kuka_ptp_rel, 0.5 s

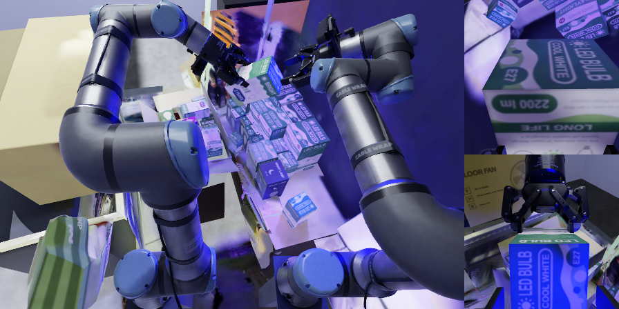R joints -90 -86 -99 -64 142 -64, 513 -164 636, 23 79 -57, 96 -28 1, 88. L joints -86 -106 -72 -123 36 -54, 540 -70 596, -24 -83 -50, 96 -28 0, 79. Camera -106 10 1135, 55 -3 -84, -1 -100 3

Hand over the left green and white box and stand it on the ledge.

R: PTP_REL {A1 1.60, A2 -0.45, A3 -1.19, A4 3.44, A5 -0.63, A6 2.35}
L: GRIP(38.3)
